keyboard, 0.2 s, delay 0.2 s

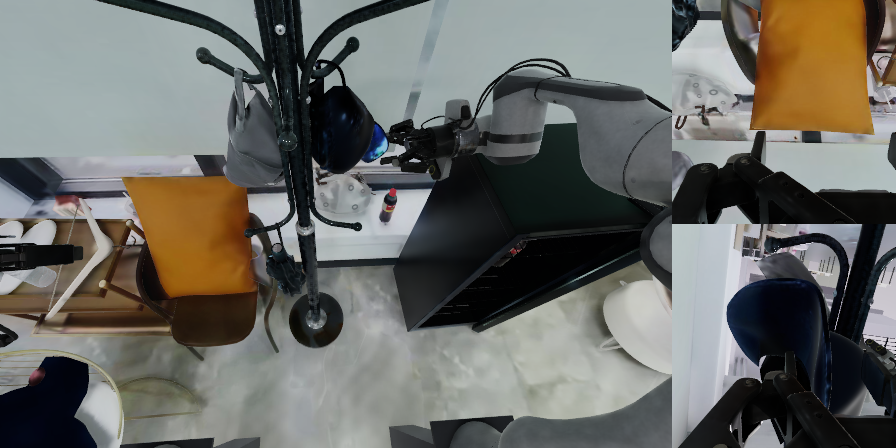R 119 460 494, -98 4 -20, 21 16 -96, 52. L -427 405 192, -2 87 49, -100 1 -6, 88. Camera 1617, 2 84 53, 100 -3 0

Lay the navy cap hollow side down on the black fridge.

R> a4 s1 x4
